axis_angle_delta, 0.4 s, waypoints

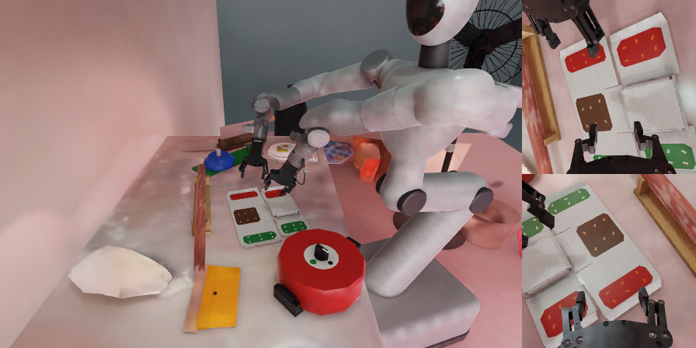R 507 -182 79, 36 61 -71, 85 -52 -1, 70. L 470 -42 100, 34 -35 -87, -86 25 -44, 49. Camera 762 745 646, -25 -82 -51, -95 30 -1

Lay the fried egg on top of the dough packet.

right position: -10.3 -11.8 2.4; rotation: -0.79 0.55 -0.26 14.9; gripper: 7.0
left position: -0.6 4.0 0.1; rotation: 0.21 -0.25 -0.94 26.8; gripper: 4.8
